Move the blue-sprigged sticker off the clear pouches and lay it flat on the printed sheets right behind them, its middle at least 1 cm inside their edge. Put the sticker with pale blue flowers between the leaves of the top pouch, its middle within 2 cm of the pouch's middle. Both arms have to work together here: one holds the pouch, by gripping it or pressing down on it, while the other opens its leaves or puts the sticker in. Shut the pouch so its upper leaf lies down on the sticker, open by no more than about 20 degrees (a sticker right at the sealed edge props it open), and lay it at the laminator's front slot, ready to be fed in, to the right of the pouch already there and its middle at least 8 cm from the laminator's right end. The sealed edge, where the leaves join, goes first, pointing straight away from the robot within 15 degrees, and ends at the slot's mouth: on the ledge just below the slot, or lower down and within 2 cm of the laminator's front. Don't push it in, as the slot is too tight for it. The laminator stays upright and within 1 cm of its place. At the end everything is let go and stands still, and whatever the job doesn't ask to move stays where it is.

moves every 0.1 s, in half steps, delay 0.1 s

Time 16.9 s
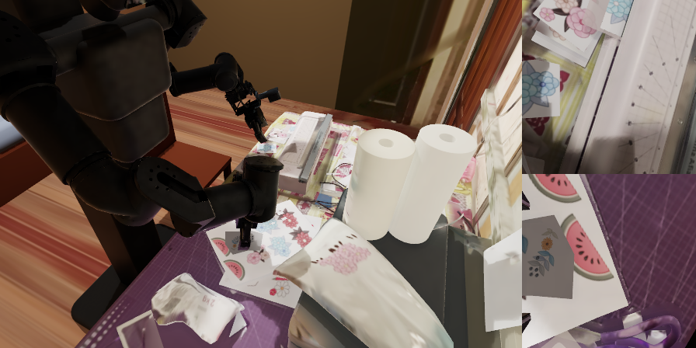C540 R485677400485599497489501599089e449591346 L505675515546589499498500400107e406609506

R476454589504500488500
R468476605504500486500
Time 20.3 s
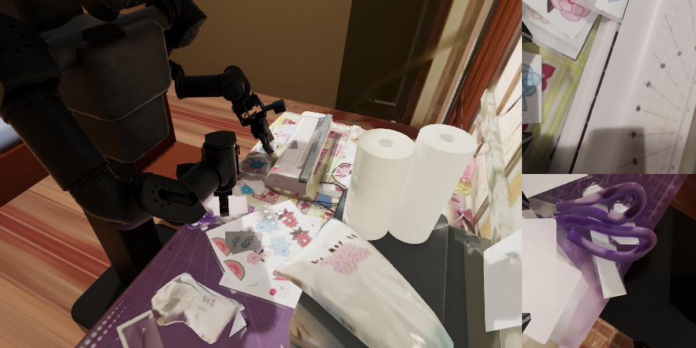C540 R471683428499600500489500599085e441603355 L510686514545589499498500400075e412610510

R500500500500500500485 L500500500500500500487
R500500500500500500494 L500500500500500500494
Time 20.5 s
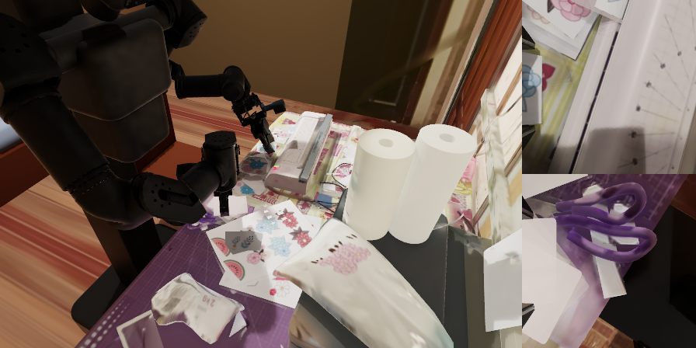C540 R471683428499600500489500599076e441603355 L510686514545589499498500400069e412610510

R500500500500500500494 L500500500500500500494
R500500500500500500494 L500500500500500500494
R500500500500500500504 L500500500500500500504
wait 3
R500498502500508500500 L498492500
R500496504500516500500 L496484502
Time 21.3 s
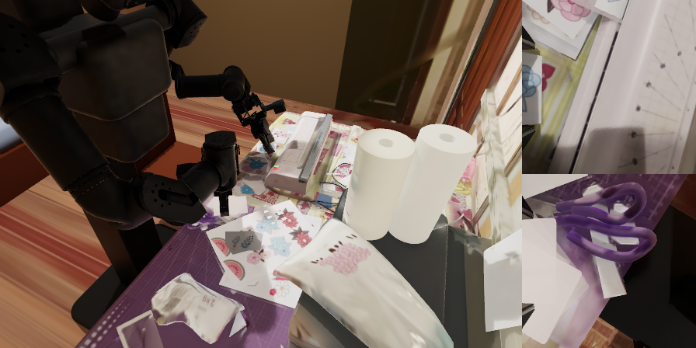C540 R471683428499600500491500600076e441604355 L510686514545589499498500400069e412610510

R498498506500530502500 L490472502
R498498506500540502500 L484464502e485476530
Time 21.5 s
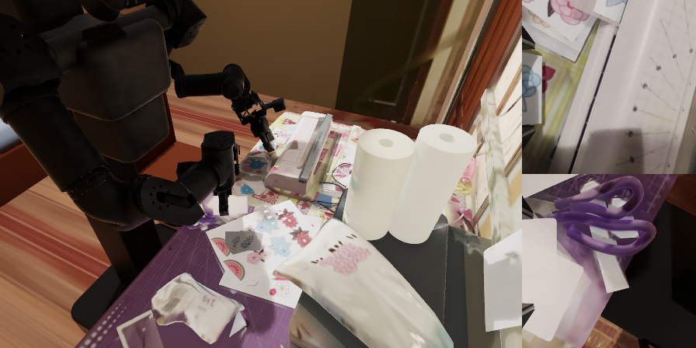C540 R471682429499600499501501600076e439605355 L510683514545589499497501400069e411609511

R496500508502544502500 L476458488500508500500e475464541
R494500510502546500500 L468454485502516500500
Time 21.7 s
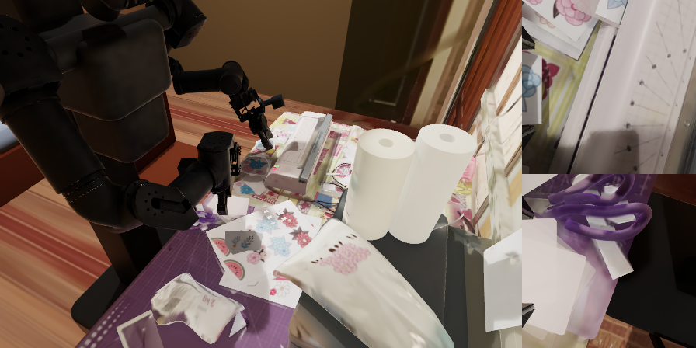C540 R472682429499600500521500598075e434608355 L507678513546589497494500400069e408605515

R496500510502546502500 L463466453500522502500
R494500512502546502500 L461480439500526502500
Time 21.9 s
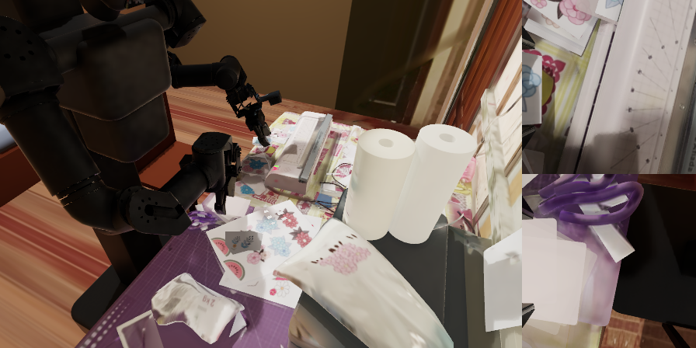C540 R472682430499600500537500593075e431611356 L504675508545589494486500401069e405602518

R498494510504544508500 L461488429500528500500e483454544
R494490512510542518500 L461490429500528500500e491452548
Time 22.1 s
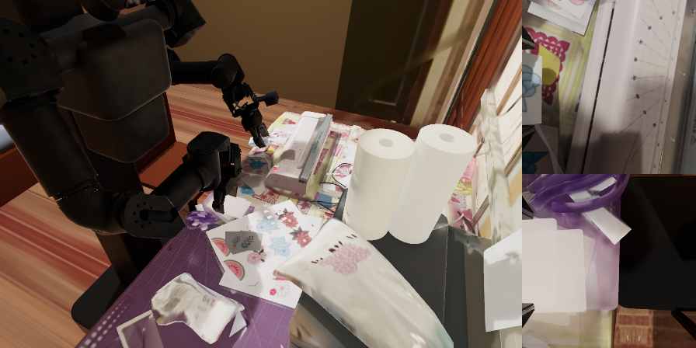C540 R471681431495600502551500586075e428613358 L501673501545589490477500403069e404597522

R502484510514540522500 L457492429500530502500
R504480508518538524500 L458490427500530502500
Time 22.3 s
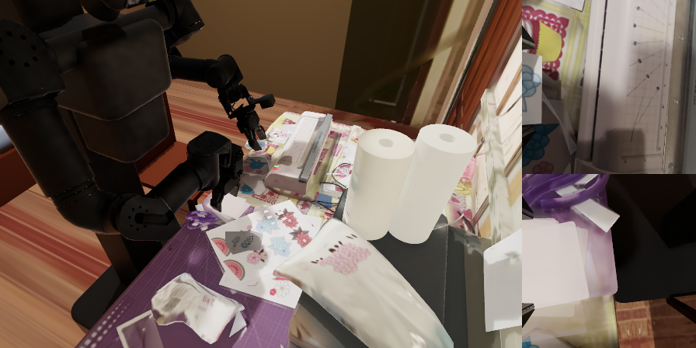C540 R471680431490599507560500580075e427614358 L498672496544589486470501405069e404595525

R506478504523534526500 L460488427500528502500
R506478500525532526500e498496484 L462488427500528502500
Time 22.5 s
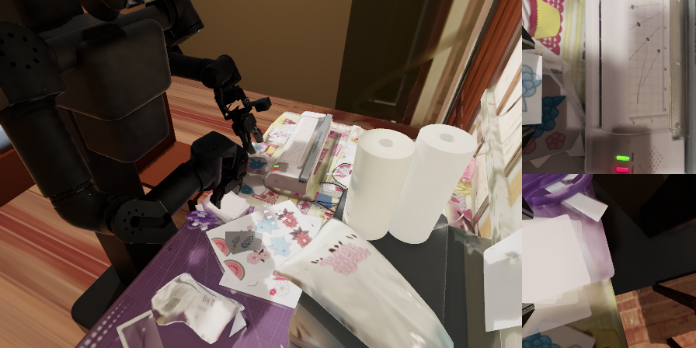C540 R472678433483597517569500573075e425614358 L494671489542589482460501408069e404592527

R510478494527528525500e500492476 L464492427500528502500e523484532
R514476490529524525500 L464494425498526500500e527490527
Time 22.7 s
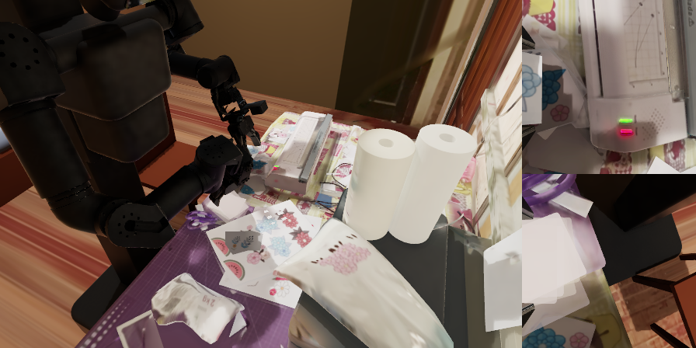C540 R471676433475593529576500565075e425614357 L491670482540589479452501412069e406591530

R518474486533520525500 L464494423498526500500
R514476486535516525500 L464496423500524502500
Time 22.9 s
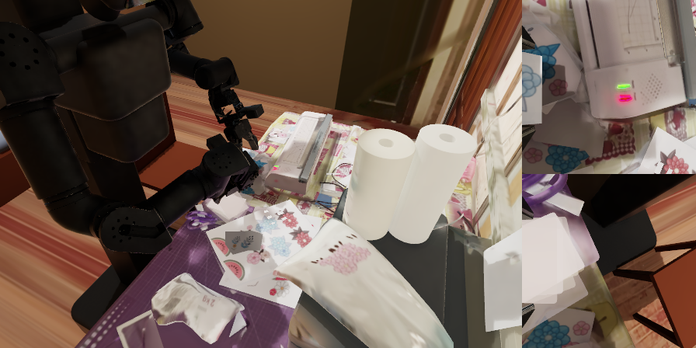C540 R473672432468584544580500559075e424613354 L487670473537589475443501418069e409591532

R516478482537510525500 L468496423498522502500
R516480480537504527500e522484488 L472496421498522500500
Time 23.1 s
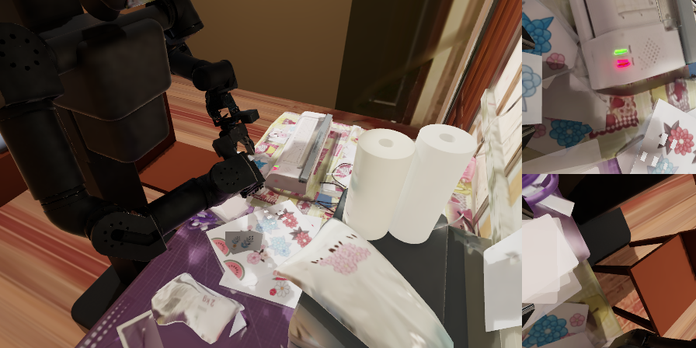C540 R473670432463576553582499558075e424613354 L484670468535589472438500421069e411592533

R518482476537502527500e534482493 L472500423498520500500
R523482474535502525500 L472500419498520500500
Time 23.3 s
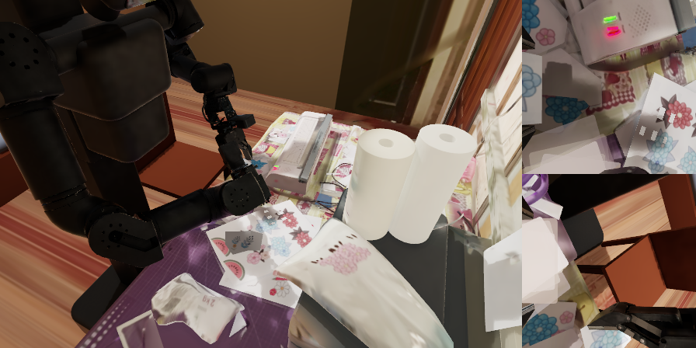C540 R474667430456563564582499557076e427612353 L482670461533589470433500426069e415595532

R522484476532502523500 L474502421498520500500
R522486480532502523500 L476500418498518498500
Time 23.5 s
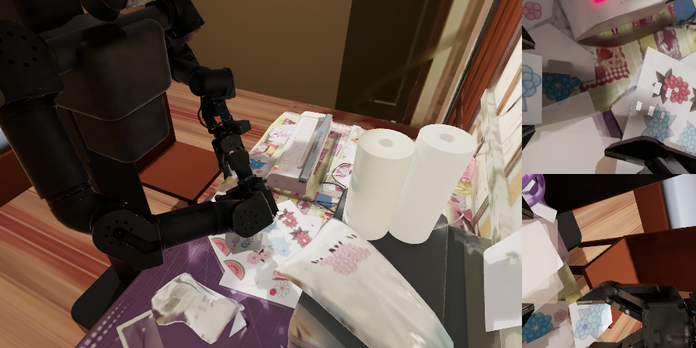C540 R475666427451551571582500557076e430611355 L479670453531589468428500431069e418599530

R518490486524502518500e543484527 L476504422498516500500
R516494492516502514500e540482521 L474504423498518500500
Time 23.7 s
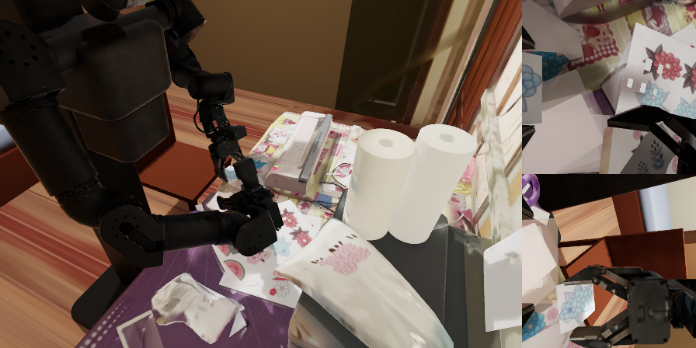C540 R477664426448539576583500556075e433610358 L476670446529589466424500435069e421603527

R508498494506498506500 L481502434498514500500
R504500498 L483502442498512500500
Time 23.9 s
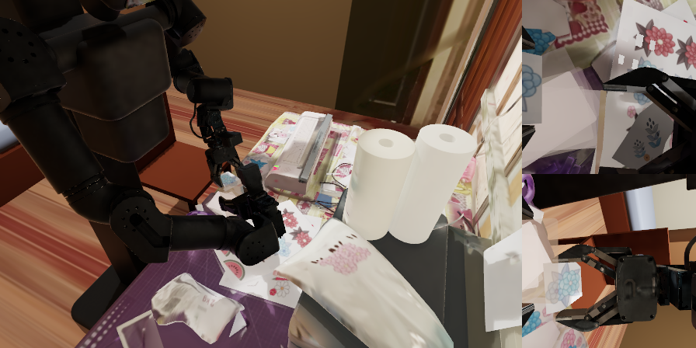C540 R477664425447536577582500557075e436609359 L474671440528589464421500439069e424607524

R502498502 L487502456500508500500
R502498500e512488488 L489502466500508500500
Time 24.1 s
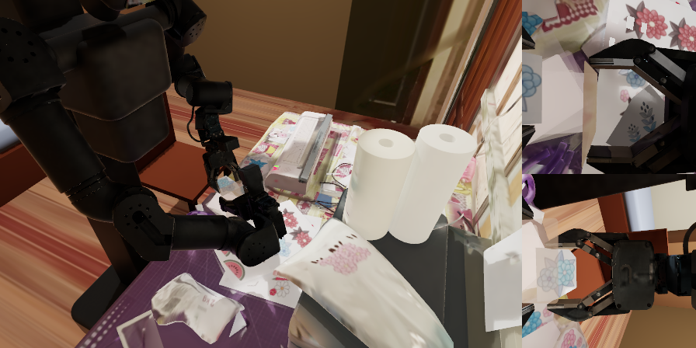C540 R477664426447535577582500557075e437608360 L473671435526589463418500442069e426609521

R502496502e512488488 L496500480e514508494
R502502492 L500500494
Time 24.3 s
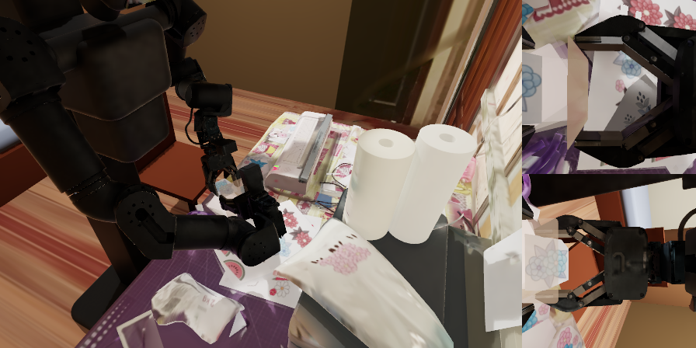C540 R477664425446536577582500557075e437608359 L472671433526589463418500443069e427610521

hold
hold
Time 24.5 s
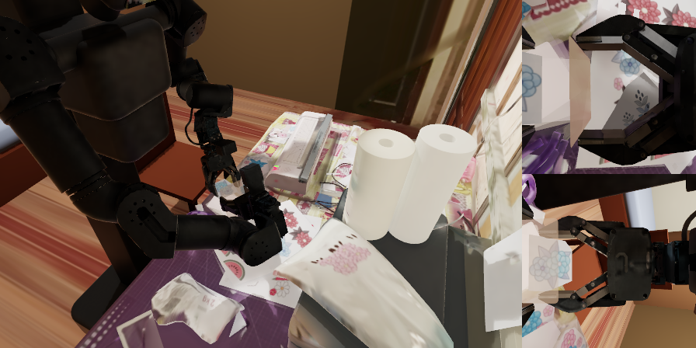C540 R478664425446536576582500557075e438607359 L472671433526589463417500443069e427610521

hold
hold
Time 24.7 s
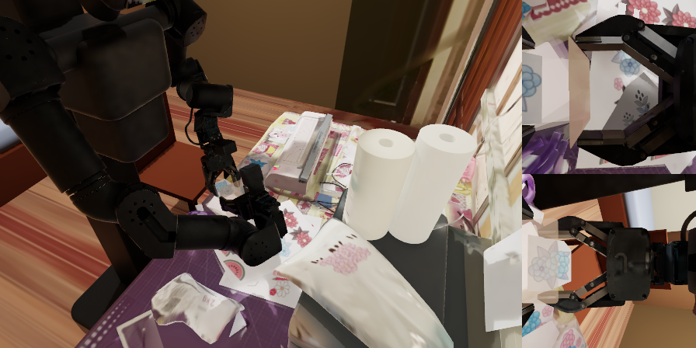C540 R477664425446536576582500557075e438607359 L472671433526589463417500444069e427610521

hold
hold
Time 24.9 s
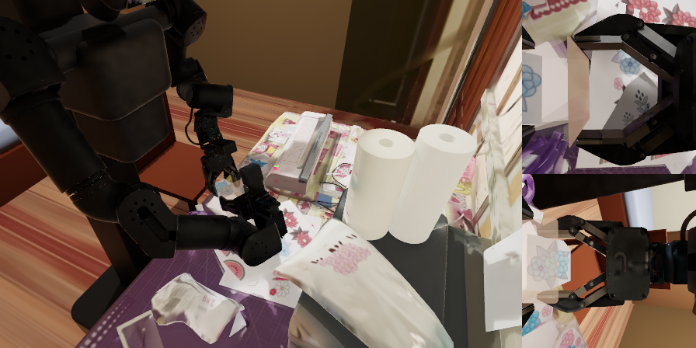C540 R478664425446536577582500557075e438607359 L472671433526589463417500443069e427610521

hold
hold
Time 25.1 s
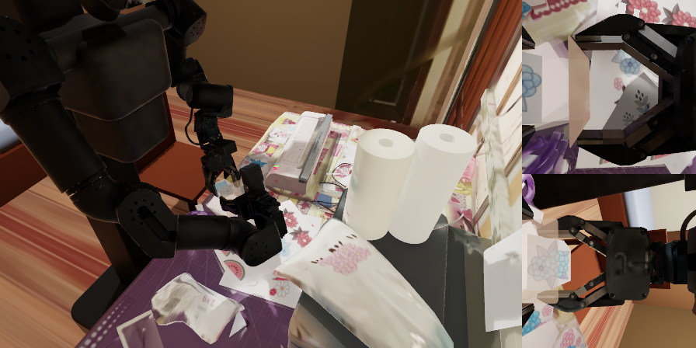C540 R478664425446536577582500557075e438607359 L473672433526589463417500444069e428611520

L506510488
L514518476
L521526462
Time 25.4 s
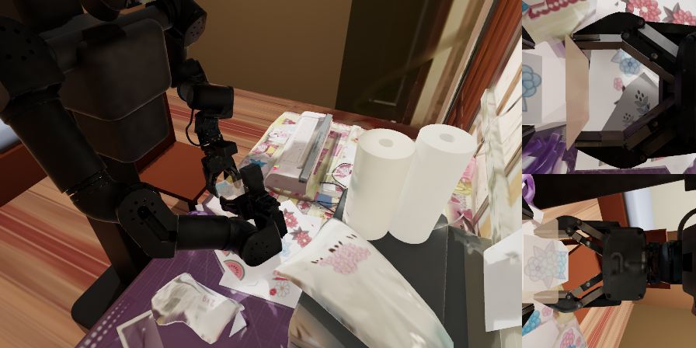C540 R478664425446536577582500557075e438607359 L474673431526589463417500444069e429612518

L527532455500498500500
L521530466
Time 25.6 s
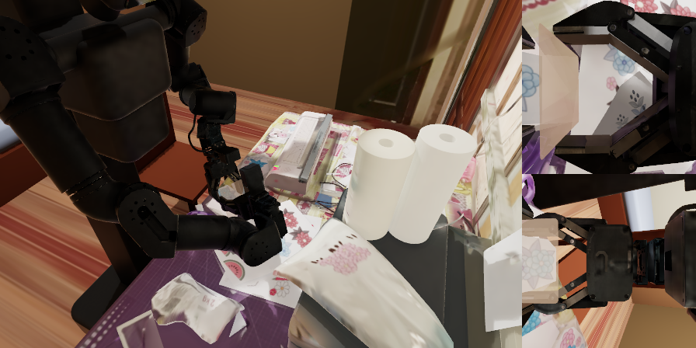C540 R478664425446536577582500557075e438607359 L476676427526589464418501443069e431614515

L512526478
L504516490498500500519
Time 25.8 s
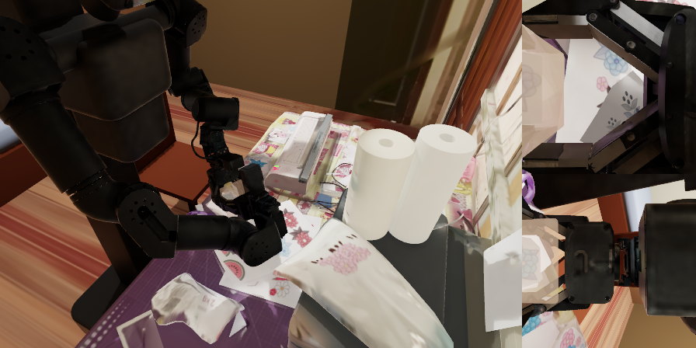C540 R478664425446536577582500557075e438607359 L478679425526589463418500443070e432616513

L498506496498500500519
L498500500500500500515
